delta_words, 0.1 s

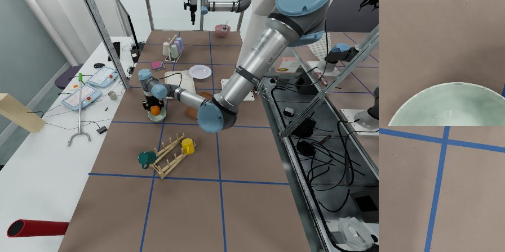R 32 686 1870, -3 100 4, -13 -4 99, 87. L -251 820 713, 0 100 0, 98 0 20, 71. Camera 914, -1 82 57, 100 1 0

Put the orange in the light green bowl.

L right 1 down 20 away 5 close 40
